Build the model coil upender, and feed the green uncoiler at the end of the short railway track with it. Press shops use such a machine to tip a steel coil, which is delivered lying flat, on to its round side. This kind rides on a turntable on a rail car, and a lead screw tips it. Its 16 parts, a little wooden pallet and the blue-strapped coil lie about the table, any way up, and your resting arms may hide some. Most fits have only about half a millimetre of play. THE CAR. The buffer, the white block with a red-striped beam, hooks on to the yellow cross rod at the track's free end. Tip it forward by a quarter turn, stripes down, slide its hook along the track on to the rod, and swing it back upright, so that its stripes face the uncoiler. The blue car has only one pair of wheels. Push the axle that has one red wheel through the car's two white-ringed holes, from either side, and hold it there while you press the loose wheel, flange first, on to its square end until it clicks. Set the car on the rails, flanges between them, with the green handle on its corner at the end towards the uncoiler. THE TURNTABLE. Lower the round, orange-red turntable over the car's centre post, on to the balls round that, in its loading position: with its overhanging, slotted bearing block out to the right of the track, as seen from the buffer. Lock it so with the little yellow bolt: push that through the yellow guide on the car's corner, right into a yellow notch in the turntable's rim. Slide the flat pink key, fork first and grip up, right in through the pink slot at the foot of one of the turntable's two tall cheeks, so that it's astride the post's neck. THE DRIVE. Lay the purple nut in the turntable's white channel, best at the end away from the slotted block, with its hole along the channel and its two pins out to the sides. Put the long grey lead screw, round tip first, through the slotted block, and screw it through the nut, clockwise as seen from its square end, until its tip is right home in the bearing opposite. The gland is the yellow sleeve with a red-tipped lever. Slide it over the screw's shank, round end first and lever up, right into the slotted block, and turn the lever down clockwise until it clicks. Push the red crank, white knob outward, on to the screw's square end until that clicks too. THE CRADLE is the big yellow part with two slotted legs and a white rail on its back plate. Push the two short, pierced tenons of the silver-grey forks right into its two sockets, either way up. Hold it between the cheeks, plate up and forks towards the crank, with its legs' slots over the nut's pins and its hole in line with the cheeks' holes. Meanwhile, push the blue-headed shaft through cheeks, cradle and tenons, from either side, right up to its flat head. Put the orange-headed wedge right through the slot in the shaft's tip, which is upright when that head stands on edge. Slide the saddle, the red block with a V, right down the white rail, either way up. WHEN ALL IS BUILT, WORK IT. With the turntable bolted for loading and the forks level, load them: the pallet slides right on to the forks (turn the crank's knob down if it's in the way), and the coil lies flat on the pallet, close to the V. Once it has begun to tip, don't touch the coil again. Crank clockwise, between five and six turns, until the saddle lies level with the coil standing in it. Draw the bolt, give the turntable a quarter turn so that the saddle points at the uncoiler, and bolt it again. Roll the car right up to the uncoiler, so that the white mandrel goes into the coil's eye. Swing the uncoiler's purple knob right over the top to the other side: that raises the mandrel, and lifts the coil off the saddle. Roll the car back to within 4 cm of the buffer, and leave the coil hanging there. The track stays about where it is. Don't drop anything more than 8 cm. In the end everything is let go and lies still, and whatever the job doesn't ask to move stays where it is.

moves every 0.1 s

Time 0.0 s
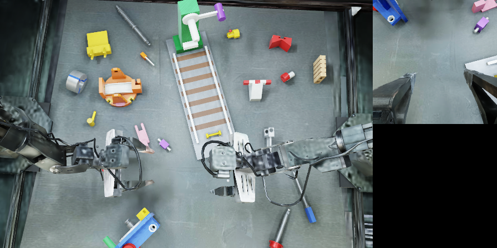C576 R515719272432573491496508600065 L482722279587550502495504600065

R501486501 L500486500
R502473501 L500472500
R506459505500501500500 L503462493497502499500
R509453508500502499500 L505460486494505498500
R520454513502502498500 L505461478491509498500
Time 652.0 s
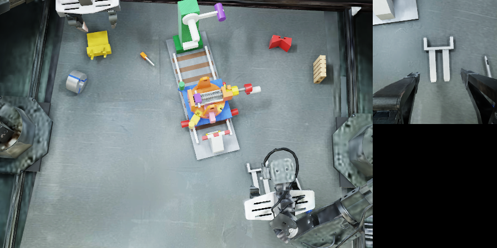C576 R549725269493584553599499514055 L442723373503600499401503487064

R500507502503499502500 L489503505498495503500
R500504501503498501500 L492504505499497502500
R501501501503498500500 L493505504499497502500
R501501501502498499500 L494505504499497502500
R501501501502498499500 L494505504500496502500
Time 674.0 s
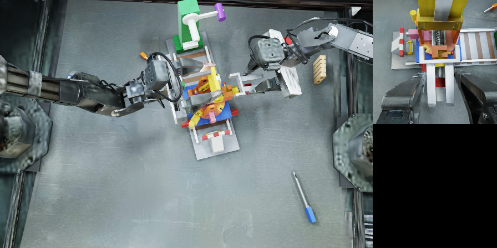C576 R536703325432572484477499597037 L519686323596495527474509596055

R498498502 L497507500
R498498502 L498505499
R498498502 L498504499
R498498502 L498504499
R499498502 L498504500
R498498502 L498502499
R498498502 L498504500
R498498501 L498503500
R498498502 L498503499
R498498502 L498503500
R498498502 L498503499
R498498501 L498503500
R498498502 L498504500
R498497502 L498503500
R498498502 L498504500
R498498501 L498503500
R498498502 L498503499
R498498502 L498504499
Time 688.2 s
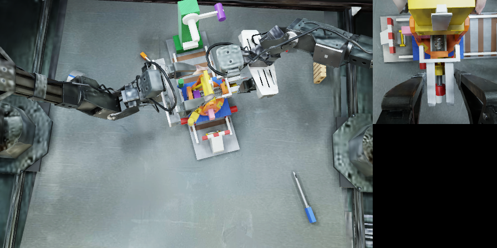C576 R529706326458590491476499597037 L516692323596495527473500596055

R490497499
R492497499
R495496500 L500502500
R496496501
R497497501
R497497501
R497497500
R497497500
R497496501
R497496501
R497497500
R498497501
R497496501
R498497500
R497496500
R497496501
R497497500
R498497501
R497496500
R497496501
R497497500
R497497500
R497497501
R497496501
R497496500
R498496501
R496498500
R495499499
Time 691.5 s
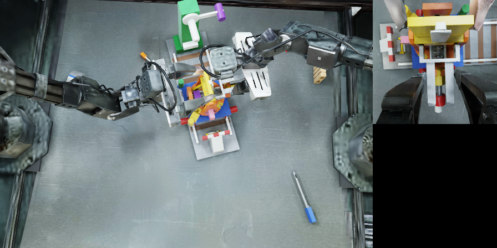C576 R526707325456590491477499597037 L516693323596495527473500596055

R492498499
R491497499
R490496498
R500500500500500500490
R500500500 L500497499
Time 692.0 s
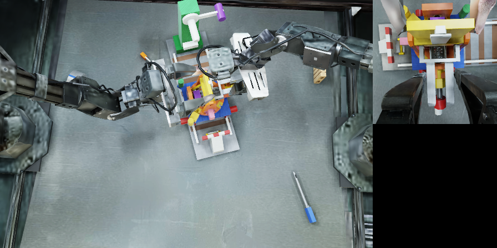C576 R525708326457590490477500597037 L515693323596496527473500596055

L500497500
L500498500
L500497499
L500498499
R499498500 L500498499
R500497500 L500498500
R501496500 L500498499
R501495500 L500498500
R501495499 L500498499
R500495501
R500495501
R500496501
R500495501
R500494501
R500495501
R500496501
R500495501
R500495501
R500494502
R500496501
R499494501
R500495501
R499495501
R500495501
R499494502
R499494501
R500495501
R500495501
R499494501
R500495502
R500495501
R500496502
R500496501
R500495501
R499492501
R500490502
R500492502
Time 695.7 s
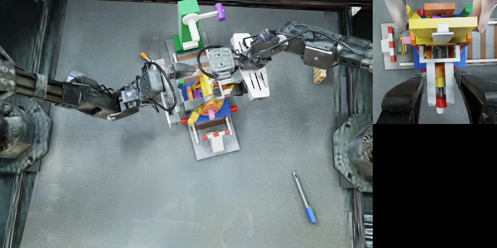C576 R526708325458590490477500597037 L515693323596496527473500596055

R499493502
R499494502
R499495502
R500495502
R499495502
R499495502
R499495502
R499495502
R500495502
R499495502
R499496501
R499496501
R500497502
R500497501
R500497501
R500497501
R500497501
R500497501
R500497501
R500497501
R500497501
R500498501
R500497501
R500498501
R500498501
R500498501
R499498501
R498498501
R497498501
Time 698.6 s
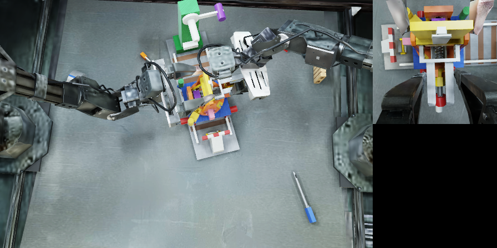C576 R525706325457590490477499597037 L515693323596496527473500596055

R496500500
R496500500
R495500500
R496501499
R496500499
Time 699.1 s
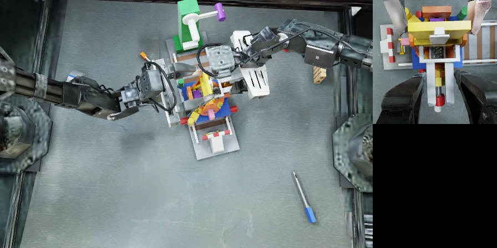C576 R525706326457590491477499597037 L515693323596496527473500596055

R496501499
R496501499
R496501499
R496501499
R496500499
R496500499
R496499498
R497500499
R497499499
R497498499
R497499499
R498500500
R499501500
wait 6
R499501498
R499502497
R499502498
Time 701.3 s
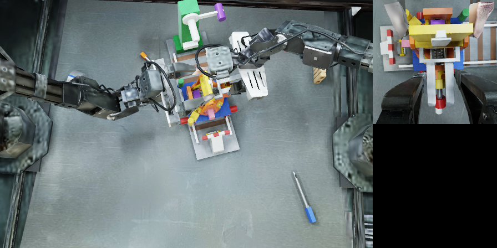C576 R524707325457590491477499597037 L515693323596495527473500596055

R500502498
R501502499
R502502499
R502502499
R502502499
R502502499
R502502499
R502501499
R502501499
R502501499
R502502499
R502502499
R502502499
R502502499
R502502499
R502502499
R502502499
R502502500
R503502499
R502501499
R502502499
R502502499
R502502500
R502502499
R502502499
R502501499
R500502499
R499502499
R497502497
R495502497
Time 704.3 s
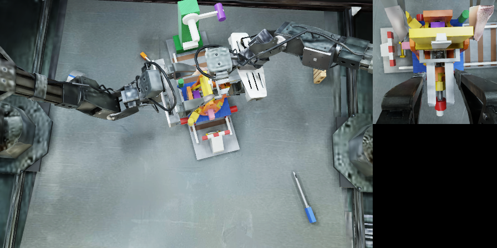C576 R524707325456590491477499597037 L515693323596496527473500596055

R494502497
R494502497
R493502496
R493501496
R494501496
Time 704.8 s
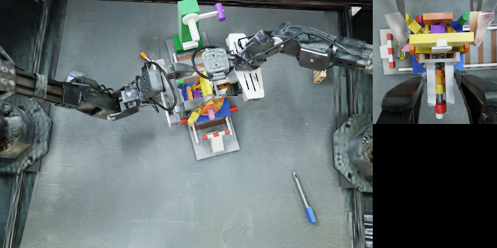C576 R522707325457590491477499597037 L515693323596496527473501596055

R494501496
R495501496
R495501495
R495501496
R495500496
R495501496 L501498500
R495500496 L501498500
R495501496
R495500496
R495499496
R496498495
R496498495
R495498495
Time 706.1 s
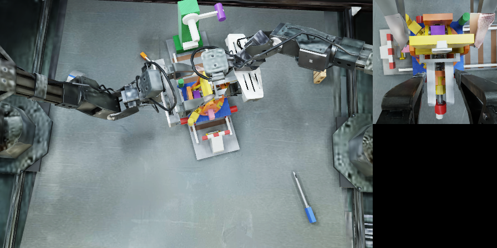C576 R522707325457590491477499597037 L515693323596496527473500596055

R495497495
R496498495
R495498495
R496498495
R495498495
R496498495
R495498495
R495498495
R495498495501500501490
R496498495503500502490
R496499495502500502490
R496499495
R496498496
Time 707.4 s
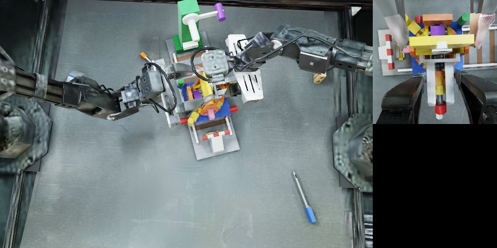C576 R522707325457590493478497598037 L515693323596496527473499596055

R496499495
R496499495
R496498495
R496498495
R496498495
R496498495
R496499495
R496498496
R497498496
R497499495
R496498496
R496498496
R496498495499499502490
R495498495
R495498495499498501490
R495498494500498501490
R495498496501499502490
R495499495500499503490
R494499495499499503490
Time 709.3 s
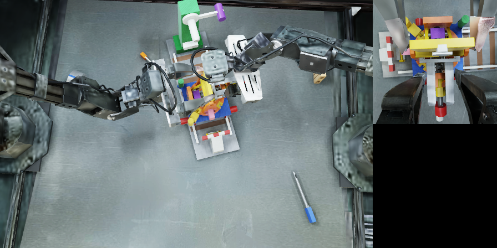C576 R521707324455589493478497598037 L516693323596495527473499596055

R495499495499499501490
R497499495 L499502501
R497499495499499499490 L499502501
R497499495500499499490
R497499496 L499502501
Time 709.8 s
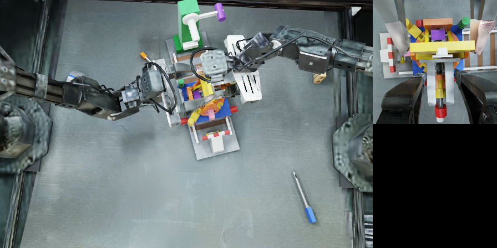C576 R521707324455589492478497598037 L516692323596495527473499596055

R497499496
R497499496
R497499496
R497500495 L499502501
R497499496 L499502501
R497499496 L499502501
R497500496 L499502501
R497499496
R497499496
R497500496 L499502501
R497499495
R497499496 L499502502
R496499496
R497499496
R497499496
R497499496
R497500496 L499501502
R497500496 L499502501
R497499496
R498499498
R500499500499498501490
R500499500499499500514
R500498499499499501513
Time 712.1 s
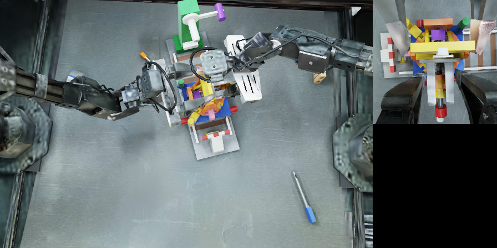C576 R521707324455589492478498597043 L516692323596495527473501596055

R500498500500499500512
R502500502
R502500503
R502500503
R503501503
R503501504
R503501503
R503501504
R503501504
R503501503
R503501504
R503501503
R503501503
R503501504
R503501503
R503501503
R503501504
R503501504
R503501504
R503500503
R503501503
R503501503
R503501503
R503501504
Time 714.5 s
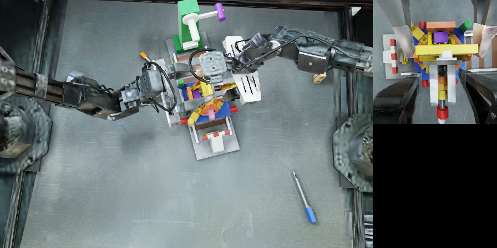C576 R520707323455589491477498597050 L516693323596495527473500596055

R502500503
R502501503
R501501503
R501501503
R501501503
R501501503
R507490501499501500500
R513479500499501499500
R516475490497503497500
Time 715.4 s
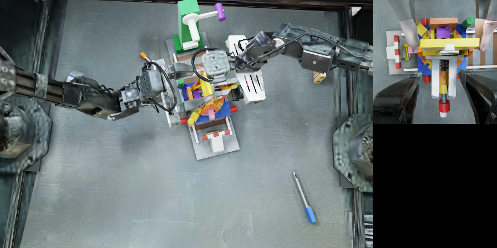C576 R523704322457590490477500597050 L516693323596495527473500596055

R516475481495505495500
R515485469494506492500
R513493460494506491500
R510497464495505492500
R513500465496505491500
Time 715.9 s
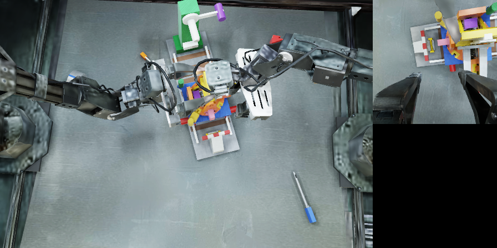C576 R528699309467593485487511599050 L516693323596496527473500596055

R517503464496507489500
R518505462496507489500
R520505462498507488500
R522505463499508488500
R521504467499507489500
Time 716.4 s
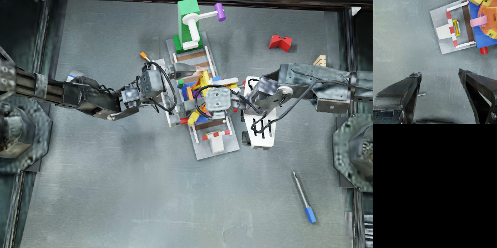C576 R534701293481597484503517599050 L516693323596496527473500596055

R524505467500508488500
R527504468501510487500
R524503472502508489500
R527504474504508489484
R530504474506511489484
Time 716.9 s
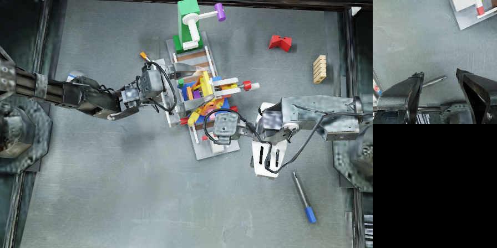C576 R543702280496599488521513597039 L516693323596496527473500596055

R525503479505508491491
R527503480506509491500
R531503480508512490500
R525502485507508493500
R526502485509508494500
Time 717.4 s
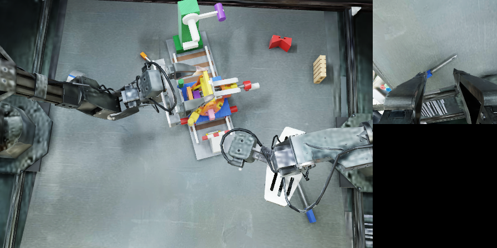C576 R553702270507600496537501593034 L516693323596496527473500596055

R528504487511512493500
R529506483514513494500
R528508482515513495500
R523512483516514497500
R520516484517514497500
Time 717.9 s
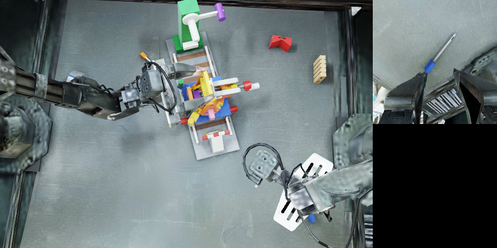C576 R563704262515598513557481580034 L516693323596496527473500596055

R518518485518513500500
R516518485518512502500
R515517485518512504500
R515517486518511506500
R515516486517510508500
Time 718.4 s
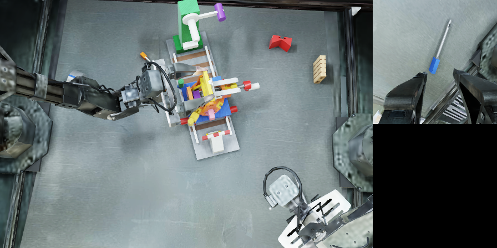C576 R569712253515593533573467560034 L516693323596496527473500596055

R514515486516510510500
R513514487516510512500
R513512487515509514500
R513511487514508516500
R513511488513507517500
